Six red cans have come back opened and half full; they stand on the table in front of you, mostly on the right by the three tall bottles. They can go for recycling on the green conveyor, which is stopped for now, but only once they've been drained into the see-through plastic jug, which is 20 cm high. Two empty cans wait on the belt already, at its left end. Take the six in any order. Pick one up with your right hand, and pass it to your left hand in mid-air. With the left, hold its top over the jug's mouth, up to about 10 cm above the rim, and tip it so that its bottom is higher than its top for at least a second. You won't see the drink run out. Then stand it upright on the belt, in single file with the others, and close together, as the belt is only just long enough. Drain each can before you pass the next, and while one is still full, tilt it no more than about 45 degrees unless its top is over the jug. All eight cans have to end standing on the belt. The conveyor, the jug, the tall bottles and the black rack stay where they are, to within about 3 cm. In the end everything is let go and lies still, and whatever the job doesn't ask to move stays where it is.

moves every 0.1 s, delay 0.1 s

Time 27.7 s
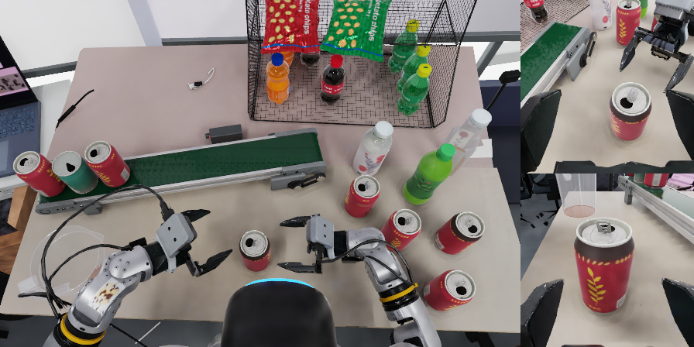C562 R500690307403525508508500600081e560680260 L475661306577540549551506414081e419656249

R502516499
R502516498500503500500
R502513499
R502511499
R502509500
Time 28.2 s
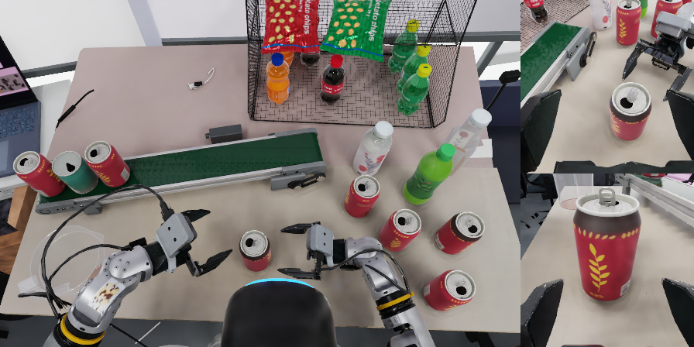C562 R501697306404524511511500599081e558682256 L475661306577540549551506414081e419656249

R501509499499502500500
R501510498
R501509498
R502506500
R501504500
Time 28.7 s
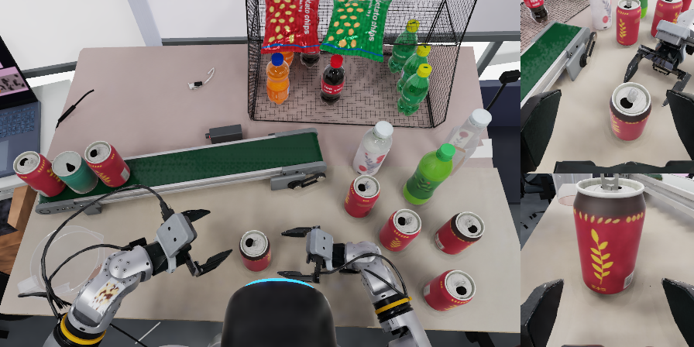C562 R501700306404524512512500599081e558683255 L475661306577540549551506414081e419656249

R501503500
R501502500
R501502500
R501502500
hold
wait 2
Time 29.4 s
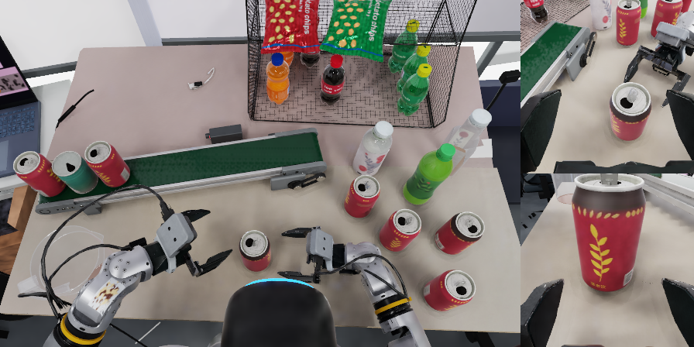C562 R501700306404524512513500599081e557683255 L475661306577540549551506414081e419656249

hold
R488502500
R477504500499501500500
R479503500
R480502501
R481502502
R479503501
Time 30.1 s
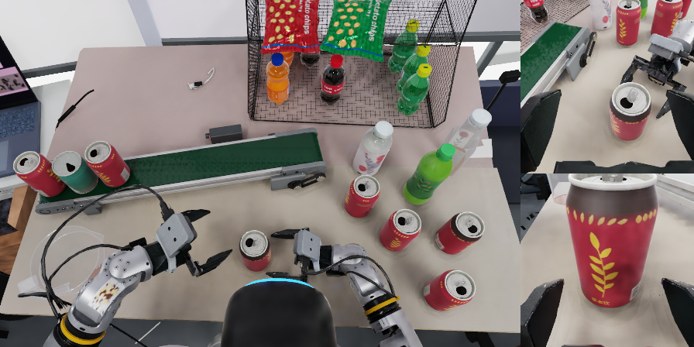C562 R494702306404524513514502599081e554685256 L475661306577540549551506414081e419656249

R484504501
R486503501
R488502502
R490502501
R491502501
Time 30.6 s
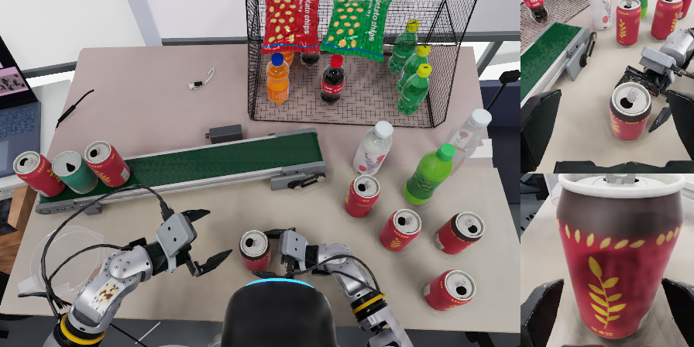C562 R487704307404524513514502599081e550686258 L475661306577540549551506414081e419656249

R490501501
R492500501
R494500501
R495500501
R495498501500499500470
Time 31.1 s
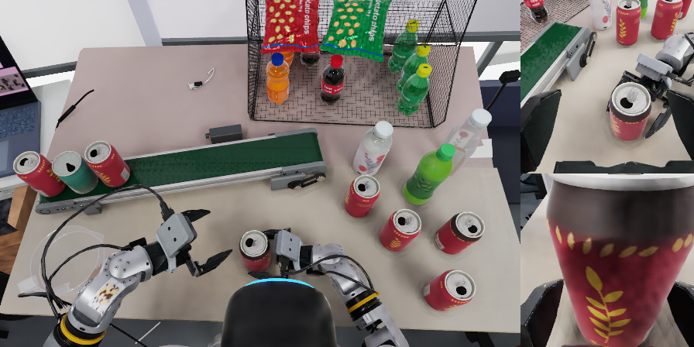C562 R485705307404525513514502599081e549687259 L475661306577540549551506414081e419656249

R496498501500499500469
R498498501500499500481
R498498500501499500485
R498498500501499500485
R498498500501499500485
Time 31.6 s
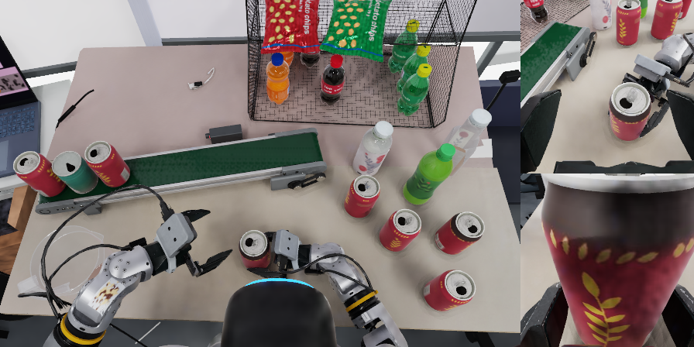C562 R484705307404525513514502599066e548687259 L475661306577540549551506414081e419656249

R498498500
R499498500
R499498500
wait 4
R499493500500499501490
R499487500500498502490
R501470502500496503490
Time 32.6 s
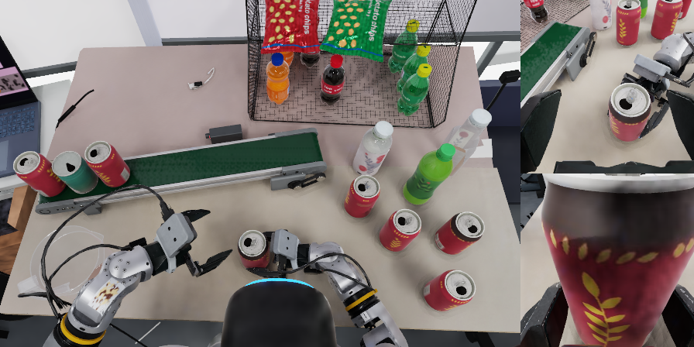C562 R483704307404525511512501599066e548686260 L475661306577540549551506414081e419656249

R504457505499495503490
R501451510500496502490
R496452513
R492463514501501500490
R490472513503502499490
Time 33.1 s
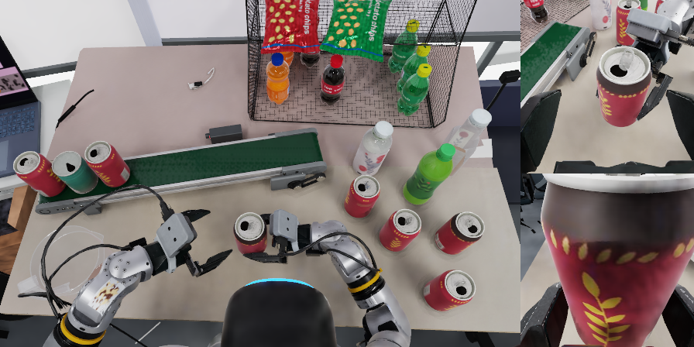C562 R482686311403523506506499600066e549682268 L475661306577540549551506414081e419656249

R491484510504502499490
R494489508504501500490
R498496505
R500498504
R501499504
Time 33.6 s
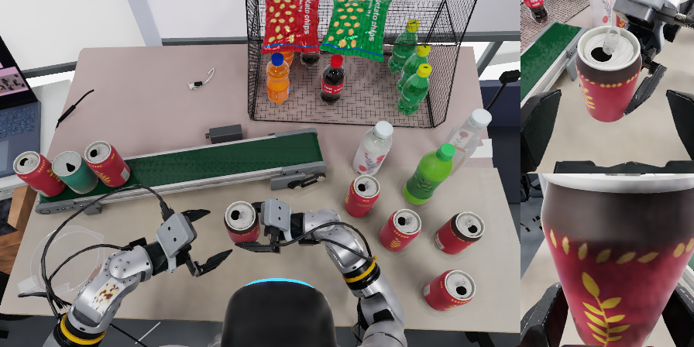C562 R479679313403523507506495600066e547679273 L475661306577540549551506414081e419656249

R501499503
R501499503
R501499503
R501500503
R501500503
R501499502
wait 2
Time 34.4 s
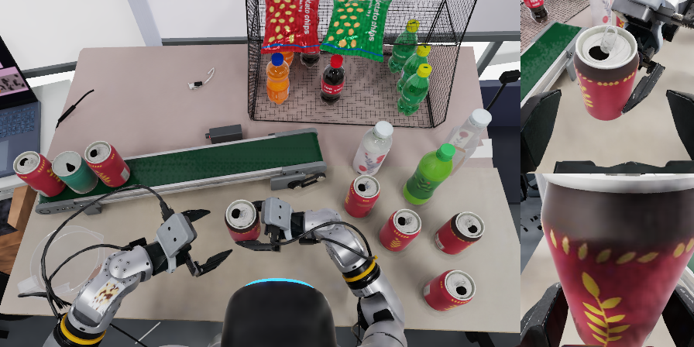C562 R480679314403523508507494600066e547679273 L475661306577540549551506414081e419656249

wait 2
L508503508500499500500
L516506516500498499500
L515507513
L515511511497499498500
L514510511
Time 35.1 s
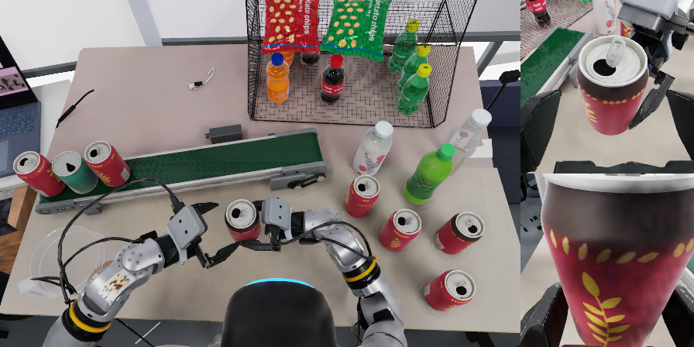C562 R480679314403523508507494600066e547679273 L479662310577539551553507415081e419655254

L516508511
L513510508
L511509507
L509507506
L507505506
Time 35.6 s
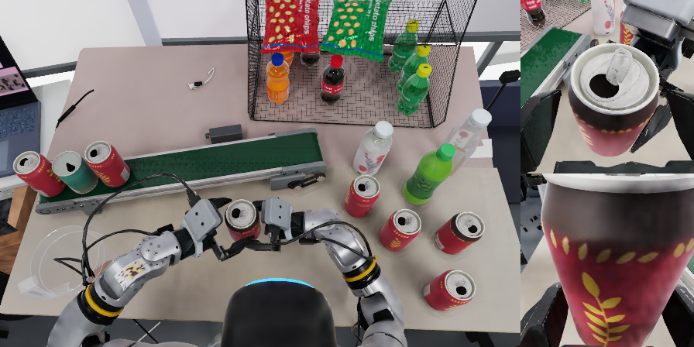C562 R480679314403523508507494600066e547679273 L485665314577539550553505415081e421656260

L506504505
L506504505
L506504504
L505503504
L503501503501500501469
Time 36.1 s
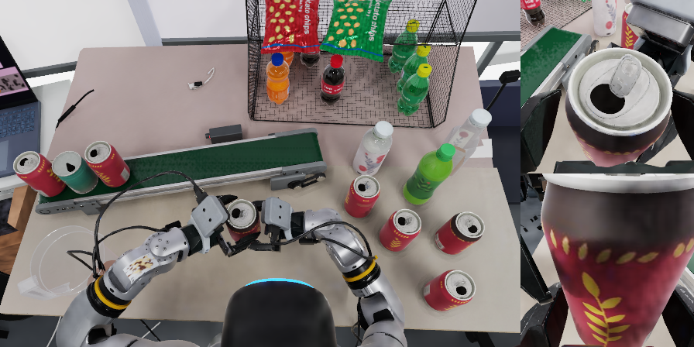C562 R480679314403523508507494600066e547679273 L487667316577539550553504415081e422658263

L502500502501500501469
L501500501501500500481
L500500501501499500484
L500500501501499500484
L500499501501499501484
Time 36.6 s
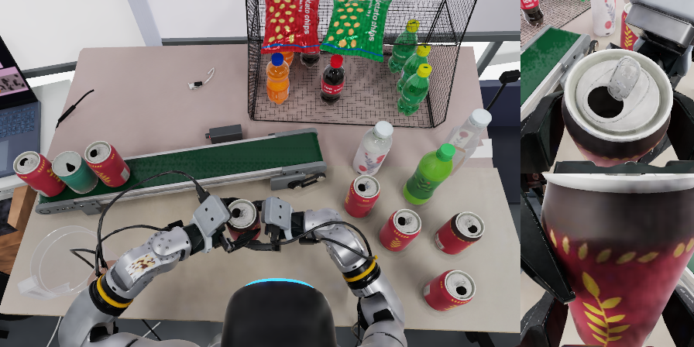C562 R480679314403523509508495600066e547679273 L488667316577539550553504415066e422658264

hold
hold
hold
hold
R499500500499500499517
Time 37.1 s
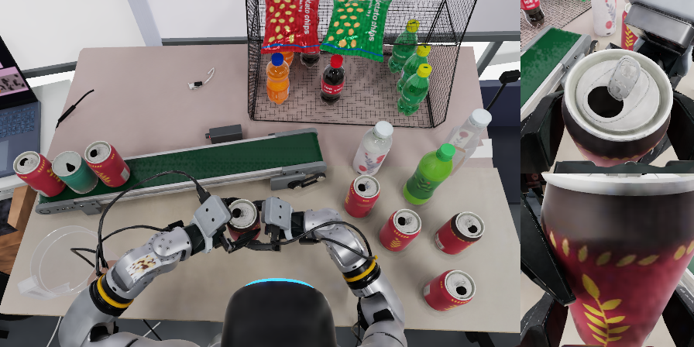C562 R480679314403523509507494600066e547679273 L488667316577540550553505415066e423658264

R499500500499500499517
R500501500499500499513
R501504500 L503497498
R501504500 L503498499
R501504500 L502498499
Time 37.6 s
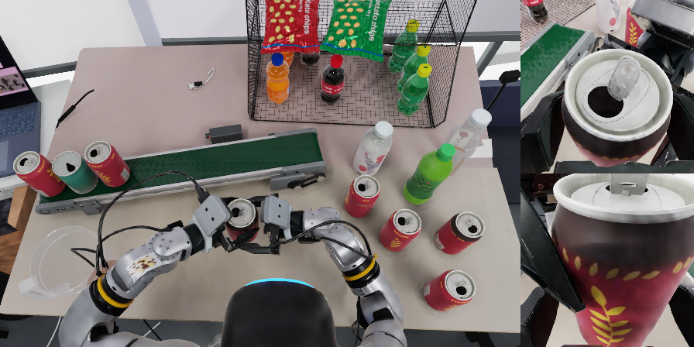C562 R479678314403523508507494600081e547679274 L487668316575541552554505416066e423658264

R501503500 L501498500
R509500500
R517498499
R532493498 L495498503501497499490
R540488496501500502500 L490496505502494498490
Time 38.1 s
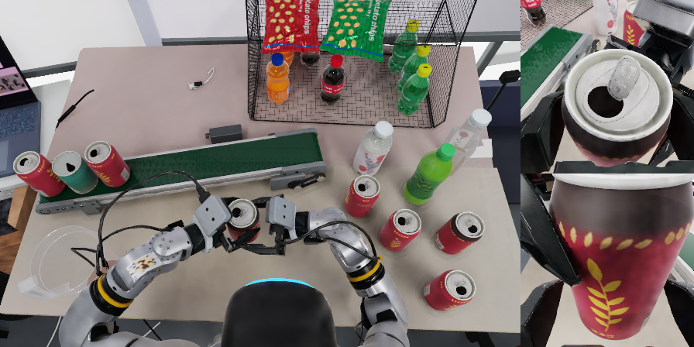C562 R483679314404525509508495600081e549679271 L488667316576540551554505416066e422658264

R549495491502504504500 L477490512504485497490
R552501486503507506500 L466485517506478496490
R556511478504513507500 L456480519507471494490
R557514475505517507500 L450476519508468493490
R557517469505522507500 L445474516509467492490
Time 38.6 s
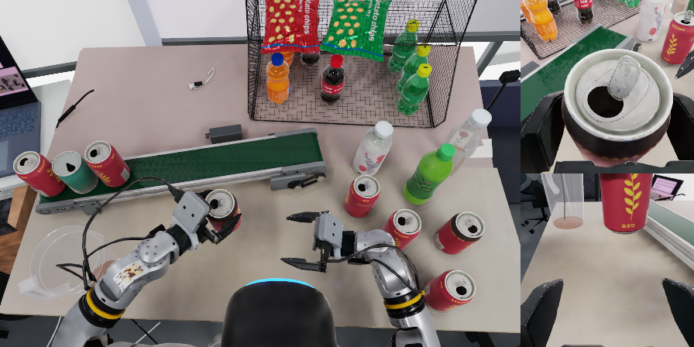C562 R505684307404520520520499598081e560680254 L475664322560533573576505435066e421659257

R557516468505525506500 L443474513509467491490
R558514465503527505500 L441475507509467490490
R559514464502529503500 L441475503510467490490
R560512462500530501500 L441477497510467490490
R562512461498531501500 L441478494510467489490
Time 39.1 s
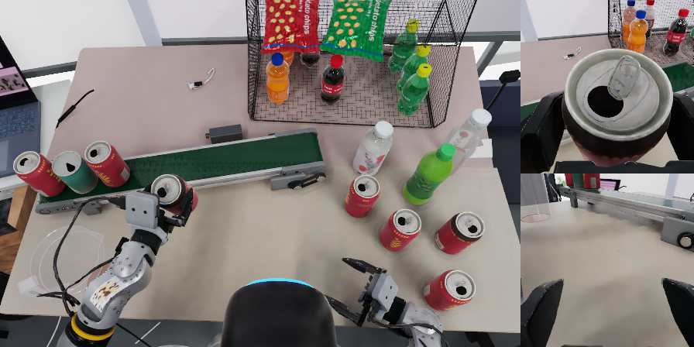C562 R530694290418513556557503582081e556678220 L450655327520518596598498480066e421663249

R566511462497532499500 L442480488510468488490
R569510463496533499500 L443482485510469487490
R573509468495533497500 L445485480510470486490
R576508471495533496500 L448486478511471486490
R574507481495530496500 L451489475512472484490
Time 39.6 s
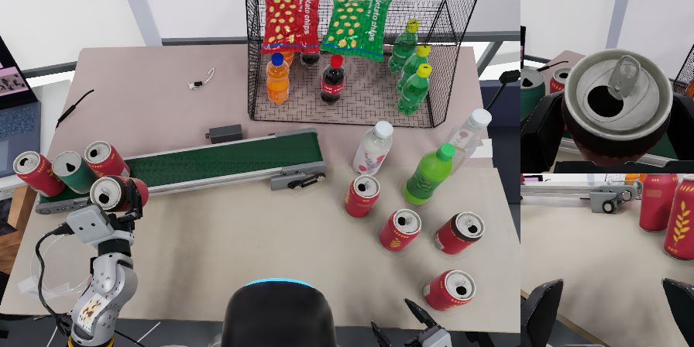C562 R560699274457518588590506543081e547672207 L422647322470503595592474530066e425670245

R571506487496527496500 L455490475513473483490
R560504493496521496500 L460493476515475482490
R552502496496518496500 L464494478516477482490
R537501496497513497500 L471498483517480480490e512514511
R526501496498509498500 L477498488519483480490
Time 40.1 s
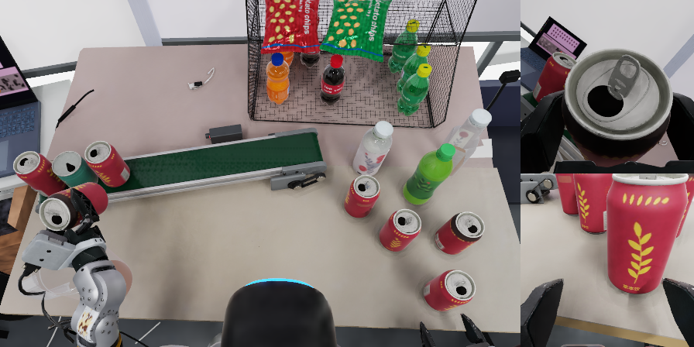C562 R582701273484522596599503516081e550673209 L406644313440498580567444549066e430676247

R515500494498505499500 L484500492520485480490
R509500494498503499500 L489501495521486480490
R506499494 L494500495522487481490
R505499494 L497500496522488481490
R505499494 L502498495522489482490
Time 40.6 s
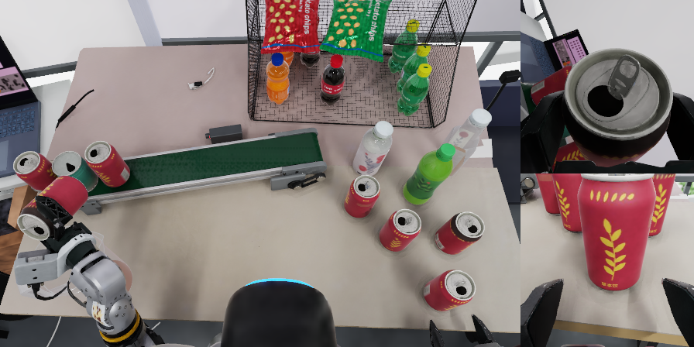C562 R585702273489522597599503511081e551673210 L398644309422499562529411536066e438682257

R505499494 L505496495523490483490
R503499495 L508496494524491484490
R502499497 L510494493525491484490
L512493492526492485490
L513492491527493486490
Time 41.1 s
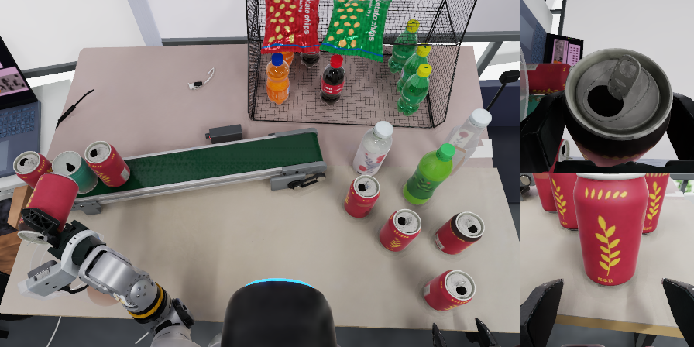C562 R587702271490524597600502509081e551672209 L399644306412506548494400501066e450683270

L512493492524494488490
L511492494522495491490
L510492497515498495490
L509492500510499499490
L507491502505501502490
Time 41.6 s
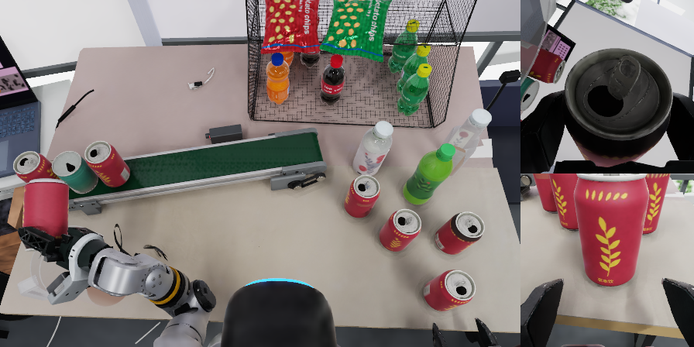C562 R587701271490524597600502510081e551672209 L401643301409511540475409466066e459680277

L507492505502502503490
L507491506500503504490
L507491506500503504490
L507492506499503504490
L506492506499503505490
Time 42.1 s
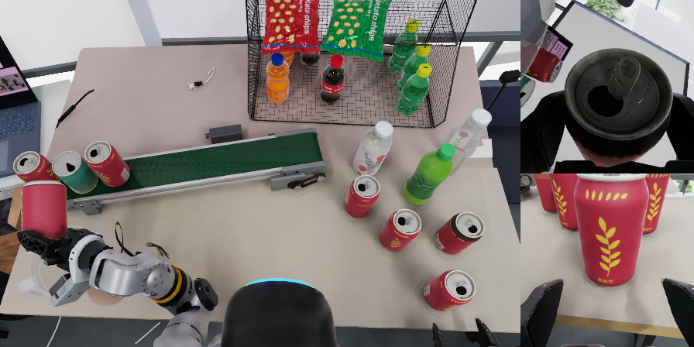C562 R587701271490524597600502510081e551672209 L401643300409511539474410464066e459680278

L505493505499503504490
L503495503500502503490
L502498502
hold
hold
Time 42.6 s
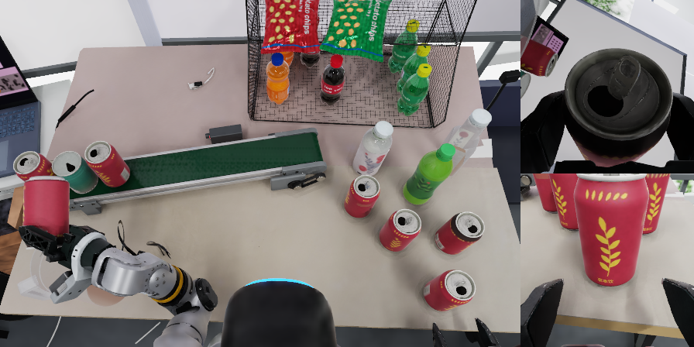C562 R587701271490524597600502510081e551672209 L403641302409507541477409465066e459680278

hold
hold
hold
R501500509500495500500 L501500503497501501490
R501500518500490500500 L502500507494501503490
R500502525500489500500 L505502517486504507490
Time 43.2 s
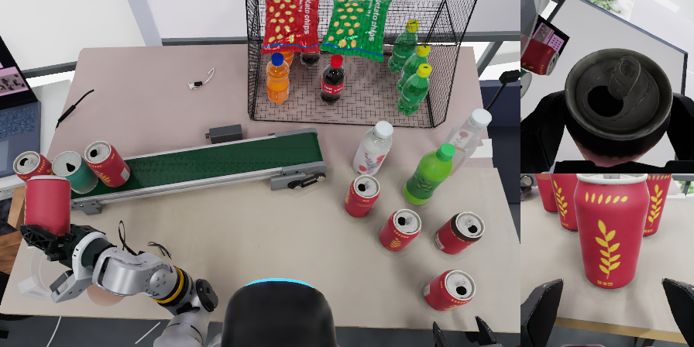C562 R587701273487523596599501513081e552672210 L403642302410507542477409466066e459680278

R497506525499491501500 L507503525479506511490
R494509525498495501500 L510504533474508514490
R493509525498497501500 L512504537472509516490
R493509522 L514506540471510517490
R493507521 L515507541470511517490
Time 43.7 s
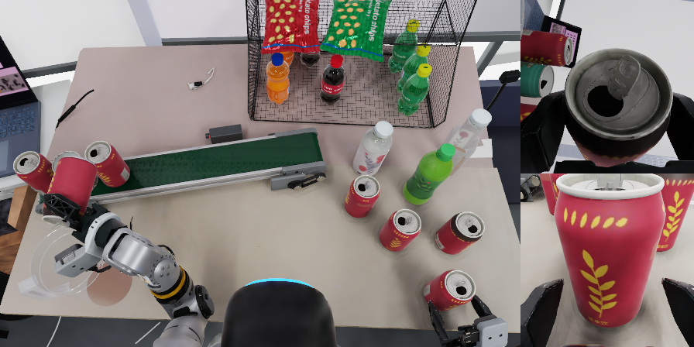C562 R586703285478524595597502522081e558675218 L408644317415506552495400504066e457681276

R494505515 L517508541470511517490e497496504
R495504512 L518509540471511517490e498495506
R496502507 L518510539471510517490
R497501505 L517509537471510518490
R498500503501499500469 L516510536472510517490
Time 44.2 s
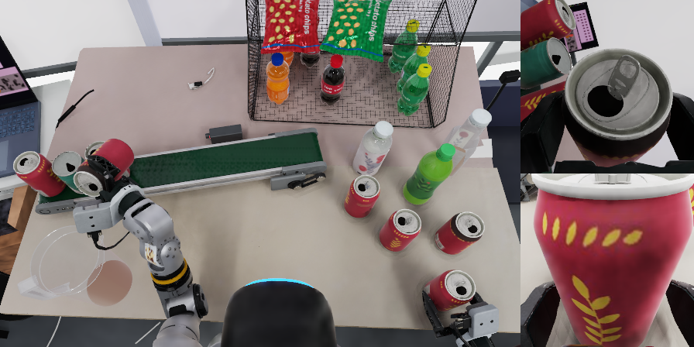C562 R585704289478524594597503522081e559676220 L416649333423510563521411541066e455680277

R498500503501499500469 L515511534472509517490
R498500503500499500481 L513513532471509516490
R498501502500499500485 L511513530471508517490
R499501502500499500485 L507514526471508516490
R499501501500500500485 L506516524471508516490
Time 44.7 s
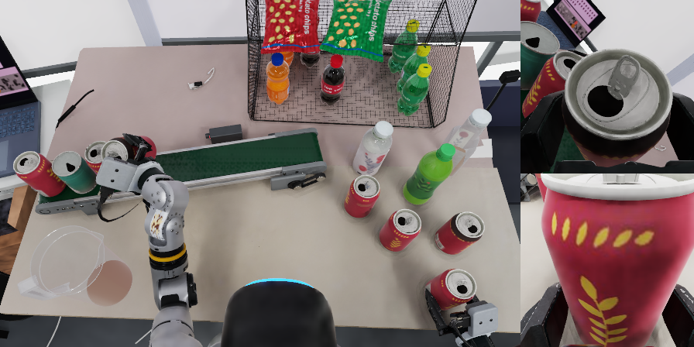C562 R585704290477524594597502523066e559676220 L424656348430520569553450569066e451673282

L502517522472509516490
L499518520472509515490
L496519516476508513490
L494518512480508511490
L494516508487506507490
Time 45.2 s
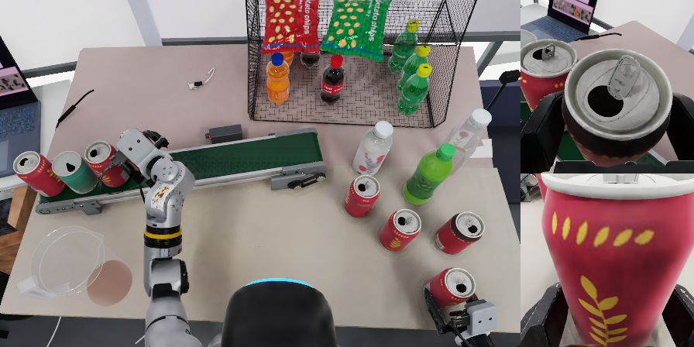C562 R585704290477524594597502523066e559676221 L425665356435532569570490571066e448668286

L493511506492505505490
L495506504497503502490
L494502502500502501490
L494501501
L493499500503500501490
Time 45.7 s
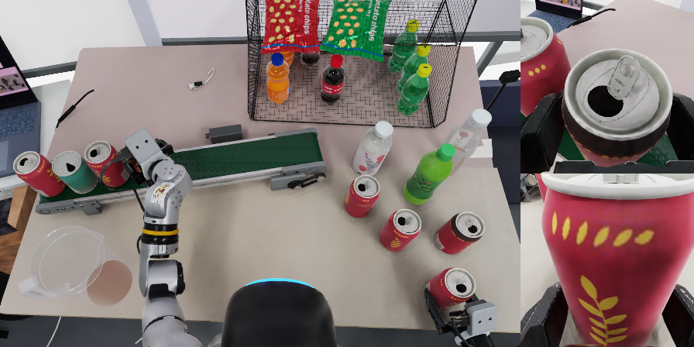C562 R585704290477524594597502523066e559676220 L425674359440538571577503564066e447667286

L494497500503499500490
L495499499
L495499499
L495498499
L496498499
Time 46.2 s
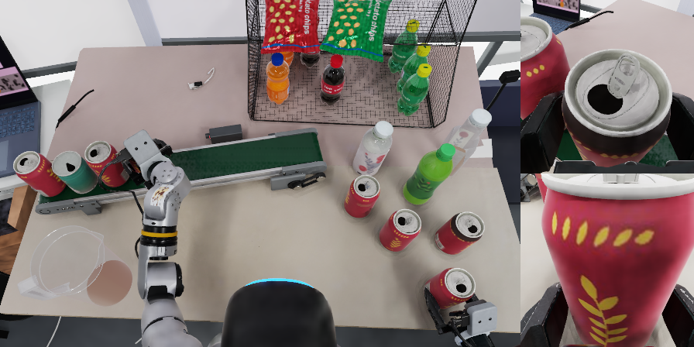C562 R585704290477524594597502523066e559676220 L424674359441536572577502563066e446667285

L496498498
L496498498
L496498498
L496498498
L497498499
L498498499
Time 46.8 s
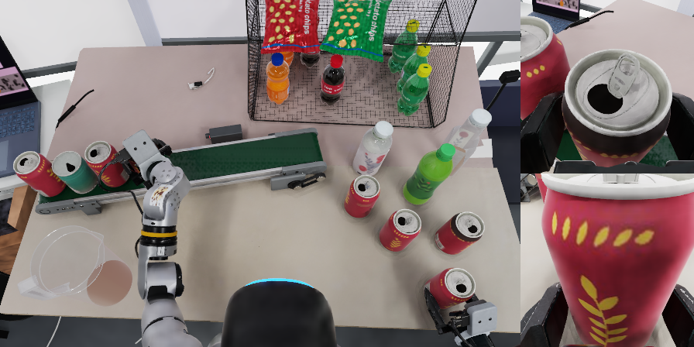C562 R585704290477524594597502523066e559676220 L424674359441536572577501563066e446668285

L498498499
L498498499
L498498499
L498499500
hold
hold
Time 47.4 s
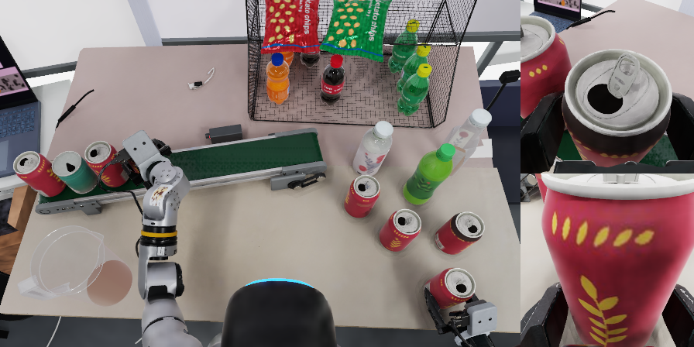C562 R585704290477524594597502523066e559676220 L424674359440537571577501564066e446668285

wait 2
R499496500500497500490 L500499500501500500514
R499492500500495500490 L500499500501501501507
R494486501500491500490
R491480503501488499490 L503499502
R478474508503483499490 L508498497
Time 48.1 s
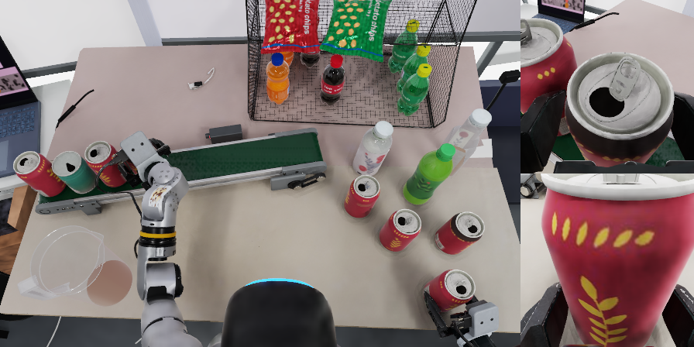C562 R583703288469528591595505530066e560674220 L423674358439535571576502564073e446668284

R468471513505479499490 L511496492
R453472516505476500490 L521491480
R444475518504473500490 L528488472
R438478519504473500490 L534489470502511499508
R437480520504474501490 L534492472505520501508
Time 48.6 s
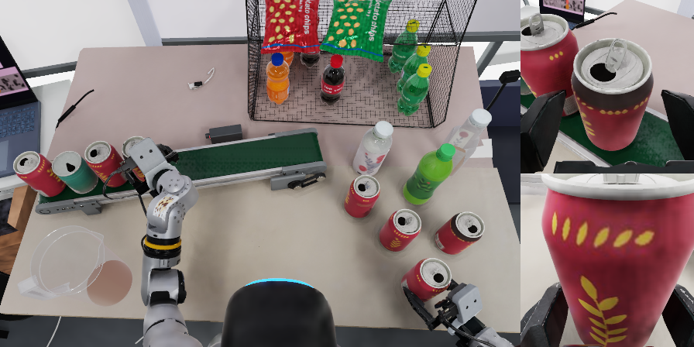C562 R567696292444527579582505557066e563672221 L430671352440534572577502563074e446672281

R437481521504476501490 L533497476506529502505
R437482521504477501490 L533497481507534502500
R436483520504478501490 L533498483505536502500
R436485519504479501490 L533499483504536502500
R436486517504480500490 L533498481502536502500
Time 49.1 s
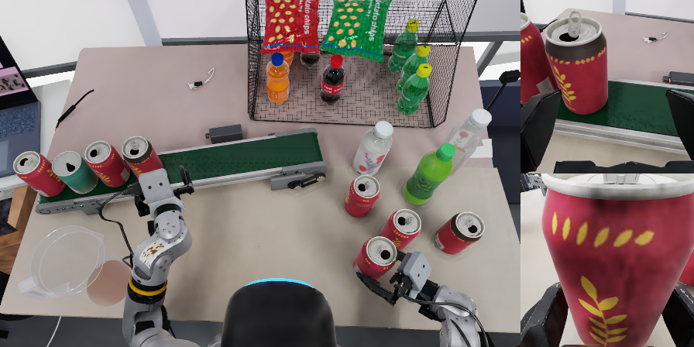C562 R539690302419523554557506582066e566673231 L443671340479527594598503521080e436677266

R437486516504480500490 L531497479501536502500
R437486514504481500490 L531494477500536501500
R437487513504482500490 L531492474499535501500
R436487511504483500490 L531488471498534501500
R436487511505483500490 L530487468497534501500
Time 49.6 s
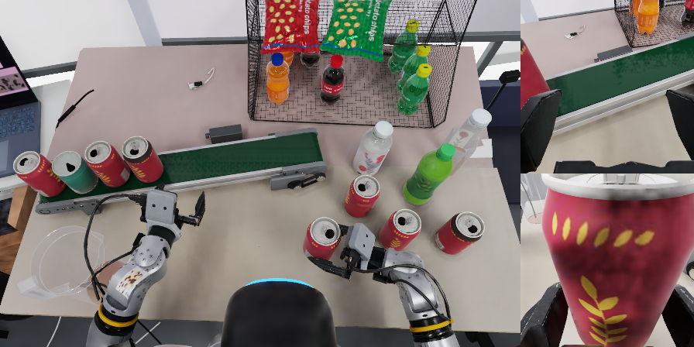C562 R515686308408522534536504593066e565677247 L455670331525529592596507472080e427671254

R438486509505485499490 L530486465496534501500
R441487509505486498490 L530485463496533501500
R448488507505488498490 L527485464496529501500
R453488507506490498490 L523486466495526501500
R463488506506492498490 L518489471495520501500
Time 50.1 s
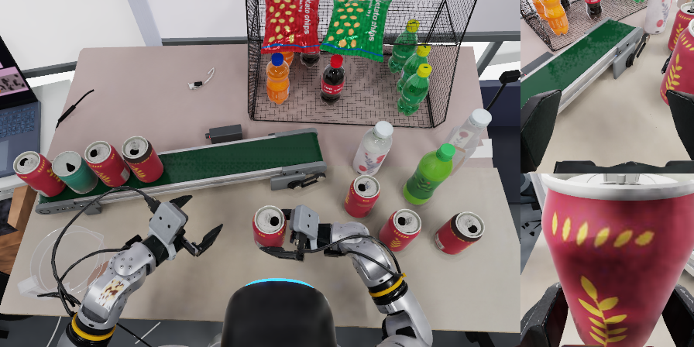C562 R490683312404522515515501599066e556679266 L468664316564535568570508429080e421662250

R469487506506493499490 L513491475495516500500
R479487505505495499490 L508494483496510499500
R484487504505497500490 L504496489497507499500
R491487503506498501490 L500499495498503499500
R493486503506498502490 L498499498
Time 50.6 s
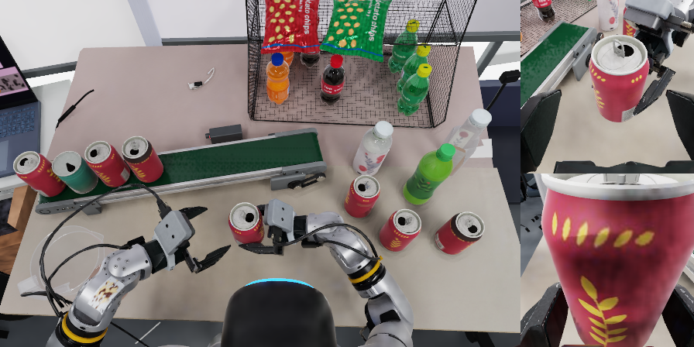C562 R481683313404526509509500600066e550678273 L474661307577539550553506415080e419658250

R495486503506498502490 L497499500
R495486503506499502490 L496499501
R495484503506498502490 L496499501
R495484503506498502490 L496500501
R496487501505498502490 L497500501
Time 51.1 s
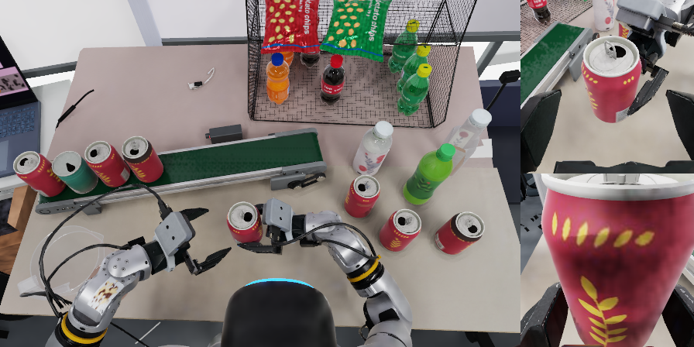C562 R480682314404525509509498600066e549678273 L474661307577539550553506415080e419658250

R498493500503499501490 L498500501
R499496500
R499497500
hold
hold
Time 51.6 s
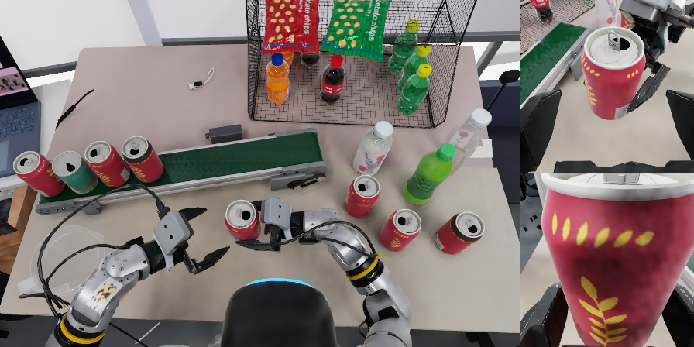C562 R479679314403524509507494600066e549677274 L473661307577539551553505416080e419658250

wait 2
L510504506
L519507512
L518507510
L517510509
L515510510
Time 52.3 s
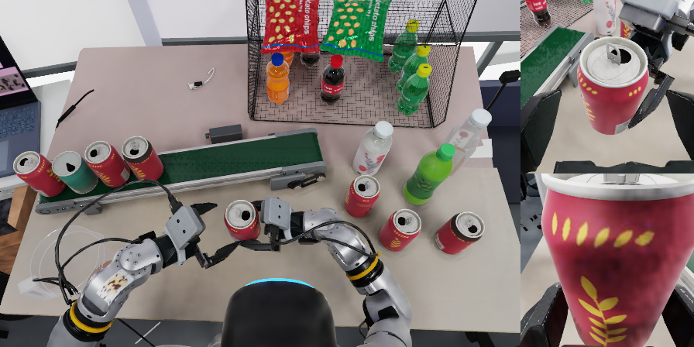C562 R479679314403524508507495600066e549677274 L478662310577539551553505415080e420658254

L517509511
L513509508
L511508507
L508506507
L508504507
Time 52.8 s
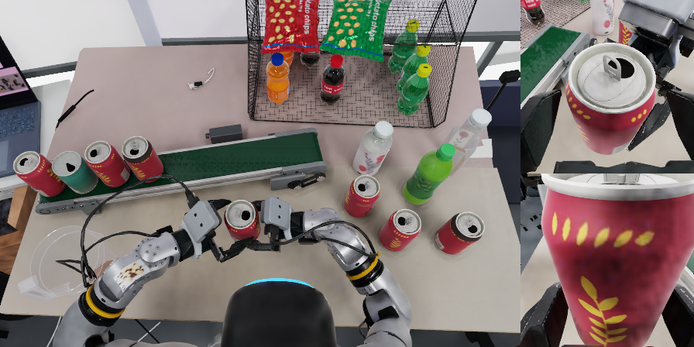C562 R479679314403524508507495600066e549677274 L484665313577539550553504415080e421658260

L507504506
L507503506
L504503504
L503502503
L503501503
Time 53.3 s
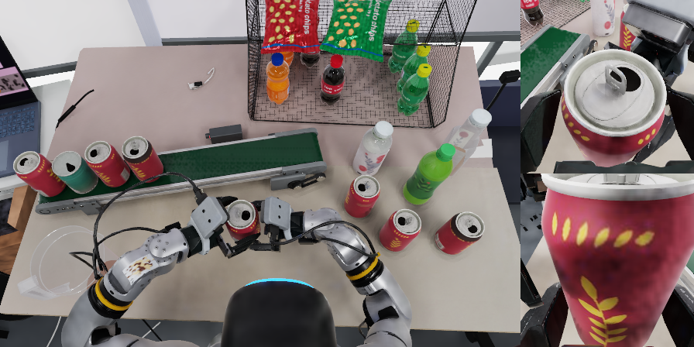C562 R479679314403524508507494600066e549677274 L487667315577539550553503415080e423660263

L503500503501500501469
L501500503501500501469
L500500502501500501481
L501499501501500501484
L501499501501500501484
